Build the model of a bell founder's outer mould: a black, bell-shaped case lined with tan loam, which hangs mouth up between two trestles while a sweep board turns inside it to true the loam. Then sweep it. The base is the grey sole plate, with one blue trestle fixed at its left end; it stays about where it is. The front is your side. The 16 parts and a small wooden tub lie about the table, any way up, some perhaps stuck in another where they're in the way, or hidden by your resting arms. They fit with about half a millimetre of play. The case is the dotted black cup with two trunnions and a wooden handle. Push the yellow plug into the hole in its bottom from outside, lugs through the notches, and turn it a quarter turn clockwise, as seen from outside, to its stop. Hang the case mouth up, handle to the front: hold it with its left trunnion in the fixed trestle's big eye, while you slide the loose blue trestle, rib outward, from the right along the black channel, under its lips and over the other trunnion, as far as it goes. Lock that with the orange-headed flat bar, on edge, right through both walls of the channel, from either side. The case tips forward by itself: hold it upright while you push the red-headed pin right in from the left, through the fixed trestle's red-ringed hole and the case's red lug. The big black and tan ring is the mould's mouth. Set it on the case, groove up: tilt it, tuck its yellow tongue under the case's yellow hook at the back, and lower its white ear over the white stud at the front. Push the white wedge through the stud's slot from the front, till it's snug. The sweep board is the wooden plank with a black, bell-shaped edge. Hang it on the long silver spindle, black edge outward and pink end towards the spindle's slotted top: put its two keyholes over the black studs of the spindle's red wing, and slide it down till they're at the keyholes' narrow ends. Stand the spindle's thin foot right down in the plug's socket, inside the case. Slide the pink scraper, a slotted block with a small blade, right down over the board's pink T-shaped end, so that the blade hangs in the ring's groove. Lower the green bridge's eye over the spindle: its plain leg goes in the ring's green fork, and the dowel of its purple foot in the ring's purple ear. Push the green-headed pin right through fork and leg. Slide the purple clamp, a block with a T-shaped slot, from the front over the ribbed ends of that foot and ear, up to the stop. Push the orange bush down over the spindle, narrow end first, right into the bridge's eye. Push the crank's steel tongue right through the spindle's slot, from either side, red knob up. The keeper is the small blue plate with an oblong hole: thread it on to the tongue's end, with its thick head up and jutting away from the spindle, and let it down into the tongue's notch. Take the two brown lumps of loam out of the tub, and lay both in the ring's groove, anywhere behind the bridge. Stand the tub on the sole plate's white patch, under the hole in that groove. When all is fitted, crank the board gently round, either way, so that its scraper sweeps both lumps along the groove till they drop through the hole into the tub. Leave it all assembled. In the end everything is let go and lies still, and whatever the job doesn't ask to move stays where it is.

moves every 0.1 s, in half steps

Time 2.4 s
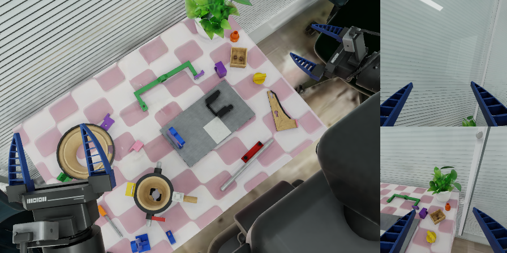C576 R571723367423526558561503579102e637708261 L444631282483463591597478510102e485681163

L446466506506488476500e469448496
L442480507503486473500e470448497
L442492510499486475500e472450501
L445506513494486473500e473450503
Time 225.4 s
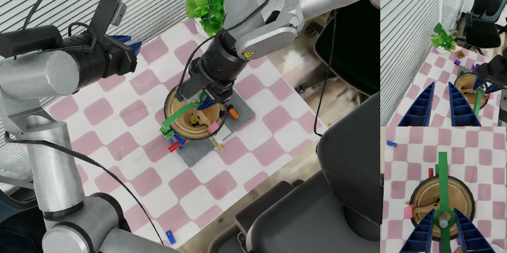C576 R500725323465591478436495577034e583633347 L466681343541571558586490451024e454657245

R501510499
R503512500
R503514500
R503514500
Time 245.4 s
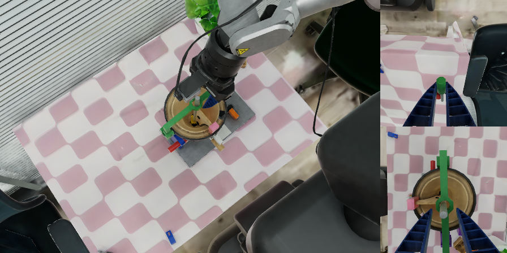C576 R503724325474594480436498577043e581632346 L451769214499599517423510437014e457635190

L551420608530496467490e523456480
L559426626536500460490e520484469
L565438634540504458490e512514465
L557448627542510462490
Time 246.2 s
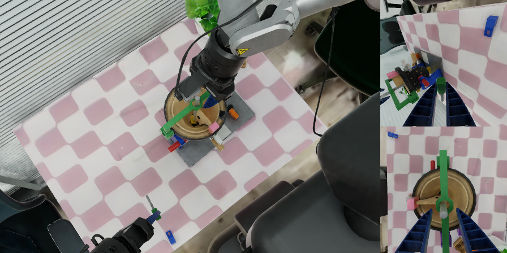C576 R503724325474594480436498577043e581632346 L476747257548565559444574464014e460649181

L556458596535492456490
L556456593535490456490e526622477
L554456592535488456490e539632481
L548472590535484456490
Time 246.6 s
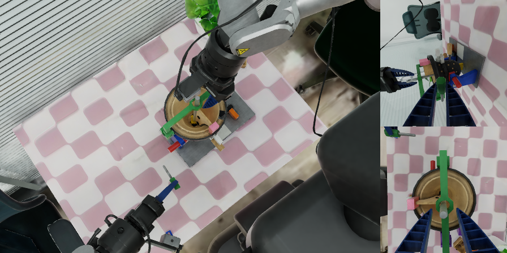C576 R503724325474594480436498577043e581632346 L488739276559530575474595482014e465674179

L548486590533484457490
L538504580527486465490
L523518570523488472490e562616545
L505516548512492484490e547580534
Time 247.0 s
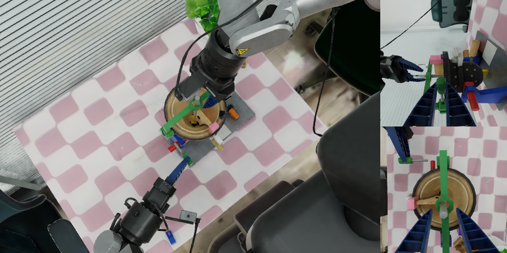C576 R503724325474594480436498577043e581632346 L495740291556503583498600498014e474696185

L492506530505496494490
L489500515
L497500506
hold
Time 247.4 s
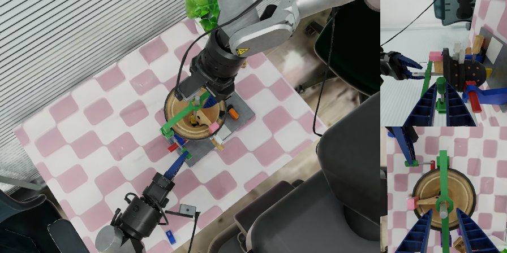C576 R503724325474594480436498577043e581632346 L494740293556501583499600500014e476700188

hold
L496500504
L493498507501502499490
L495498506
hold
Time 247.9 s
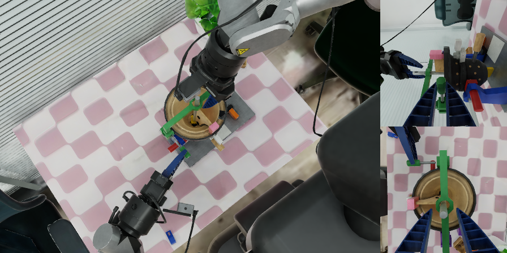C576 R503724325474594480436498577043e581632346 L493740294556500583499600501014e475701189

hold
hold
L499500501
L497500503
L495500506
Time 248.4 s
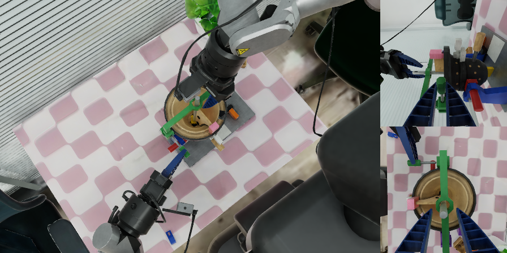C576 R503724325474594480436498577043e581632346 L492740295556500583499600501014e475701189

L495500506
L496500507
L497500506e507510504
L495500506e509510505
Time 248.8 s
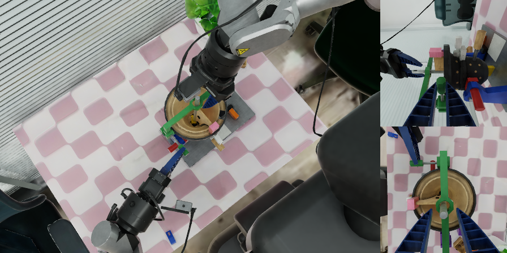C576 R503724325474594480436498577043e581632346 L492740296557500582499600500014e475702191

L495500506
L495500506
L495500506
L495500506
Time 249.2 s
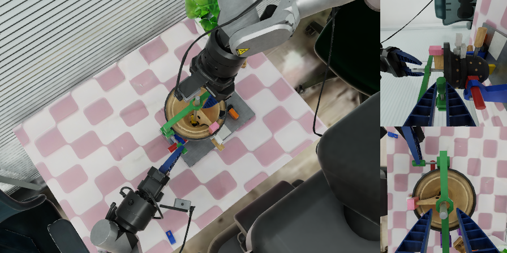C576 R503724325474594480436498577043e581632346 L491740297556500583499600501014e476702192

L495500506
L493500507
L493500507
L493500507
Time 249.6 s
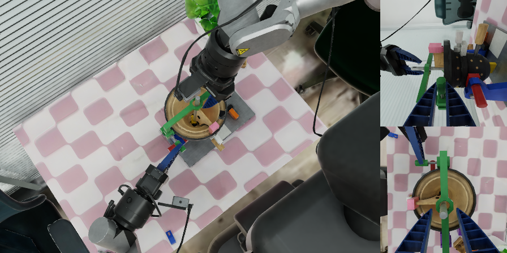C576 R503724325474594480436498577043e581632346 L489740298556500583499600501014e475703193

L493500507
L496500504
L497500503
L496502504
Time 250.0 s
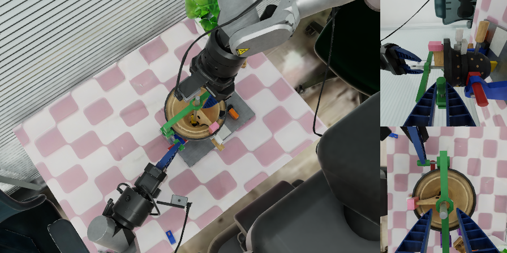C576 R503724325474594480436498577043e581632346 L489740299556500583499600501014e475703194

L495500506
L495500506
L495500506
L495500506
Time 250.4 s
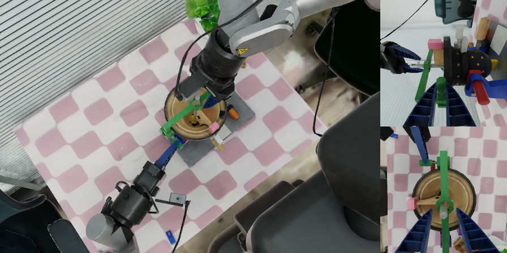C576 R503724325474594480436498577043e581632346 L488740300556500583499600501014e474703195

L493500507
L493500507
L495500506
L496500504
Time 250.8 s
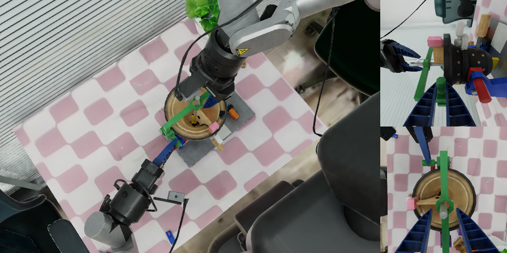C576 R503724325474594480436498577043e581632346 L487740302556500583499600501014e474703197

L495500506
L495502506
L495502506
L496500504
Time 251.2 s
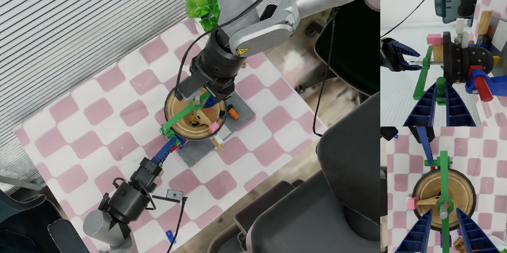C576 R503724325474594480436498577043e581632346 L486740303556500583499600501014e473703198

L496500504
L496500504
hold
hold
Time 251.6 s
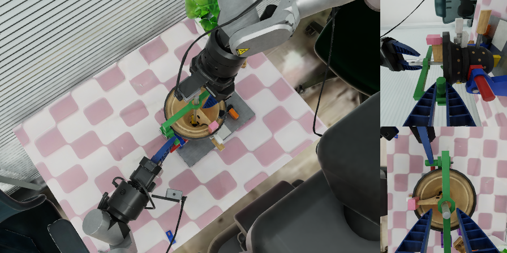C576 R503724325474594480436498577043e581632346 L486739303557500582500600501014e473703199

hold
L499502501500500500514
L499502501500500500509
L499500501500498500506
hold
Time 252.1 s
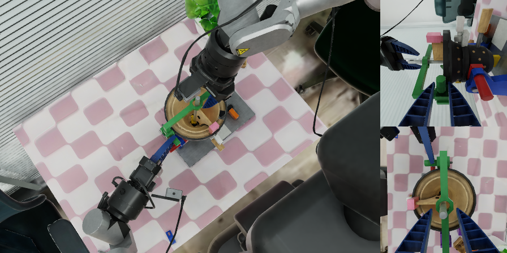C576 R503724325474594480436498577043e581632346 L485740303556500583500600500023e473703199

hold
hold
L492500490
L488500481
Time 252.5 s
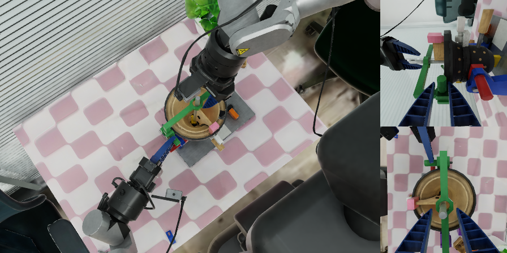C576 R503724325474594480436498577043e581632346 L485739302556499583500600501023e473703198

L476502464
L468502455
L476504470
L492502490
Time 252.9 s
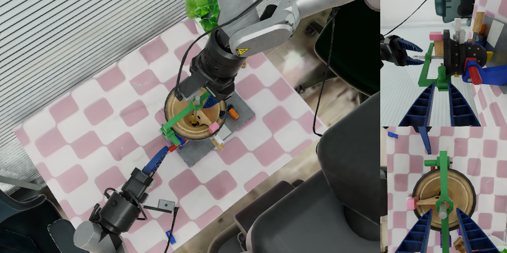C576 R503724325474594480436498577043e582632346 L480740296556500583500600501023e473702196

hold
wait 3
R513500509506492500500
R526500516508484500500
R553500531517466496500
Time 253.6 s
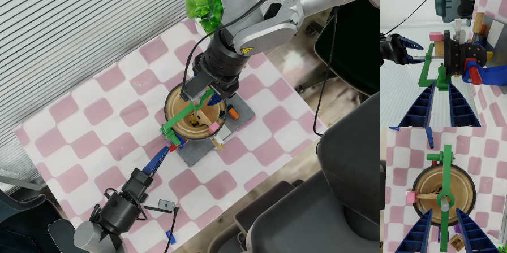C576 R507723327476595482428495570043e584631346 L481740296556500583500600501023e473702196

R573500542524452495500
R582500547525448493500
R584500547526446492500
R572500554528446493500
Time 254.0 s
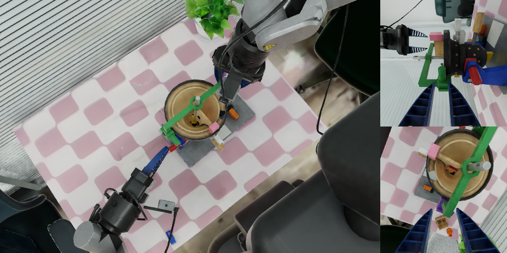C576 R523723338485599494407488535043e592628348 L481740296556500583500600501023e473702196

R558500558528444493500
R525500571528444493500
R496500582528444493500
R475500590527446494500e483522504
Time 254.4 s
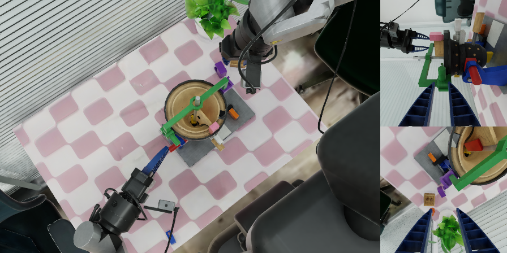C576 R526723353489599509401490489043e595628348 L481740296556500583500600501023e473702196

R471502592527448494500e482526505
R470514581524454495500
R474526571521458495500
R484564545512474495500
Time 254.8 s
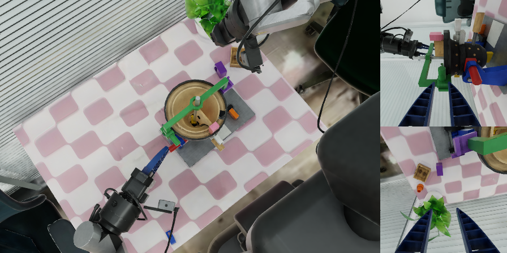C576 R520726369487597522410498456043e591633349 L481740296556500583500600501023e473702196

R494596524506488497500
R502620504501494499500
R506626500e483586507
R507626495e485592502
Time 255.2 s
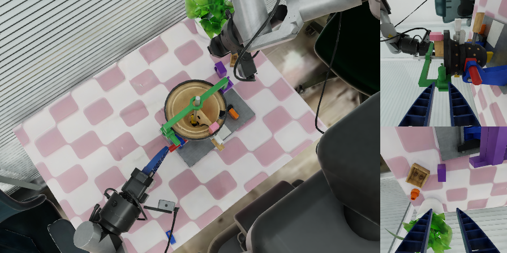C576 R520749372487596524412500452043e587646350 L481740296556500583500600501023e473702196

R502622491
R501590493
R506564497
R501530501
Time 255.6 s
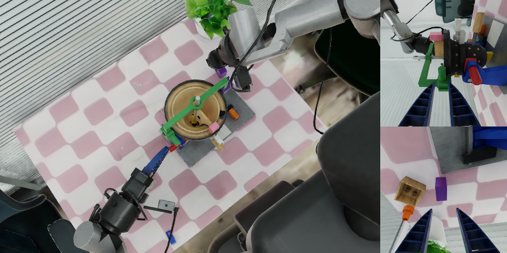C576 R520765371487596523412500453043e584657349 L481740296556500583500600501023e473702196

R501512499e503518500
Re504512501
hold
hold
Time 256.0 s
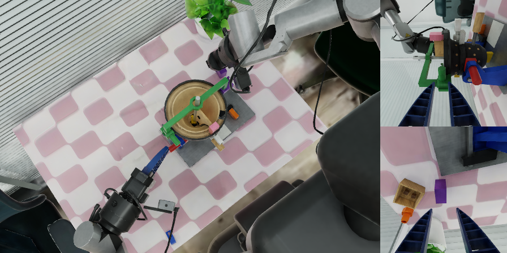C576 R520766371487596523412500453043e584660349 L481740296556500583500600501023e473702196

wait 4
R503520506
R503540511499498499500
R500546506
R496540504
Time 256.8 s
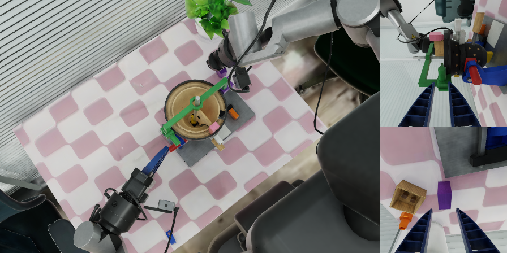C576 R520772374488597523412500452043e583664347 L481740296556500583500600501023e473702196

R496530502
R497524500
R496518499
R497512497e500520494
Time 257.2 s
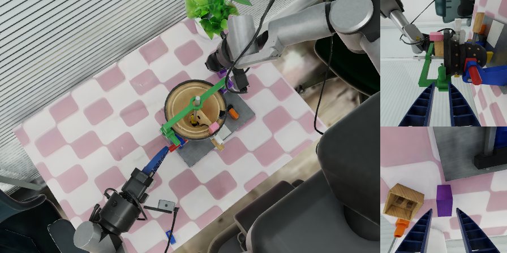C576 R519776374488597523412500452043e581667346 L481740296556500583500600501023e473702196

R499506499500500500460e503514497
R498504496500502500460
R498502496500500500472
R498502496500500500477
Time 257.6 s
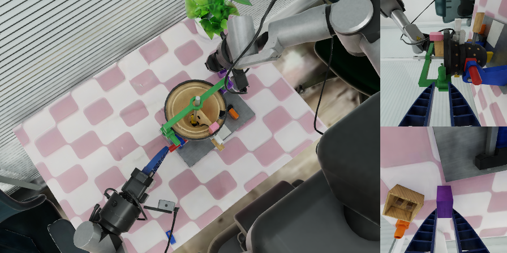C576 R519777375488596523412500453024e582669346 L481740296556500583500600501023e473702196

R498500496499500501477
R498502496499498501477
R498502496
R498502496
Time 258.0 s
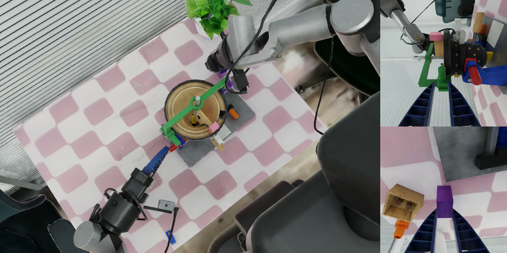C576 R519777375487596523412500452024e582668346 L481740296556500583500600501023e473702196

R498502496
R498502496
R498502496
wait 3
R500494497
R500486497
R501464501501498499490
R503446508501494499490
